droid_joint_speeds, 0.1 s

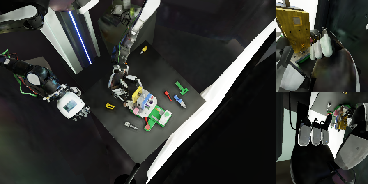R joints -5 -11 29 -39 -28 -4, 333 -268 177, 8 69 -72, -98 20 8, 54, tips 35 114 71, 39 35 78, 22 74 5, 36 74 -9, 47 74 -25. L joints 46 -96 66 -20 -44 -146, 460 -62 110, 96 15 -26, 15 -99 -1, 58, tips 43 -114 77, 41 -29 81, 28 -73 16, 41 -70 3, 56 -67 -11. Camera 691 -271 1244, -19 19 -96, 70 71 0

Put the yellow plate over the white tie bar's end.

[0.00, 0.00, 0.00, 0.00, 0.00, 0.00, 0.36, 0.000, 0.000, 0.000, 0.000, 0.000, 0.000, 0.000, 0.000, 0.000, 0.000, 0.000, 0.000, 0.000, 0.000, 0.000, 0.00, 0.00, 0.07, 0.08, 0.02, -0.10, 0.86, 0.000, 0.000, 0.000, 0.000, 0.000, 0.000, 0.000, 0.000, 0.000, 0.000, 0.000, 0.000, 0.000, 0.000, 0.000]
